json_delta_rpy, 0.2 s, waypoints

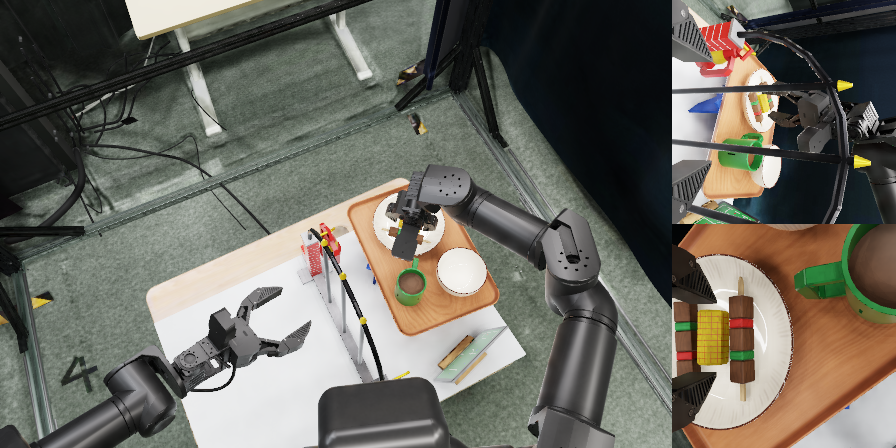R 588 -184 153, 24 -11 -96, 44 90 0, 66. L 365 105 276, 52 -78 -35, -83 -56 0, 90. Camera 17 39 1359, 44 -3 -90, -11 -99 -2

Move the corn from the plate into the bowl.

{"right": {"position": {"x": 2.5, "y": -1.0, "z": -11.3}, "rotation": {"roll": 0.0, "pitch": 0.5, "yaw": 0.6}, "grip": 0.62}, "left": {"position": {"x": -0.1, "y": 0.1, "z": -0.1}, "rotation": {"roll": 0.1, "pitch": 0.0, "yaw": 0.0}}}
